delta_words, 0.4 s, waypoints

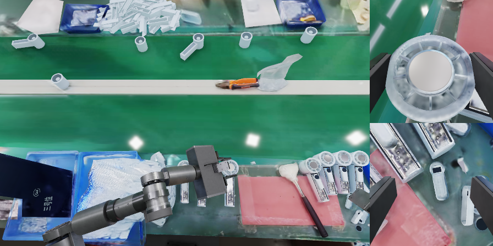R 533 702 4, 26 91 32, 77 1 -64, 52. L 117 683 115, 75 63 19, 23 2 -97, 51. Camera 794, -5 92 38, 100 6 0

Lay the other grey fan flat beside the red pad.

R right 1 down 16 near 2 tipaway 0 close 1 L down 31 near 1 tipleft 1 close 42
